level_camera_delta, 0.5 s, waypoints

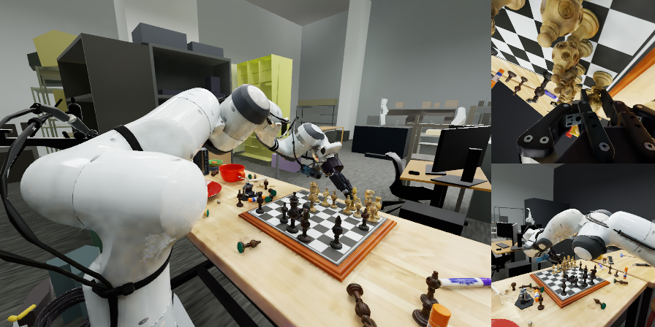R 379 305 677, 26 65 -72, 70 38 60, 24. Camera 370, 0 25 97, 100 0 0

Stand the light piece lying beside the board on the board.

R498500498501501501476
